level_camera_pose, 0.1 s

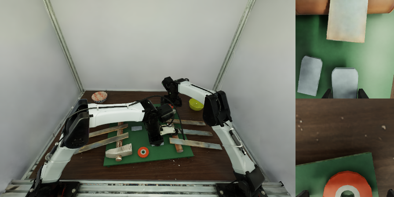R 163 610 670, 1 94 34, 100 1 -6, 88. L 57 586 367, 21 98 3, 12 1 -99, 29. Camera 665, 1 63 77, 100 -1 0
R541653417501594534600501494088 L514646342521598503512501401029

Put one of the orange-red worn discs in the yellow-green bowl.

R541652417502594534600500494088 L510641353524597506511503401012
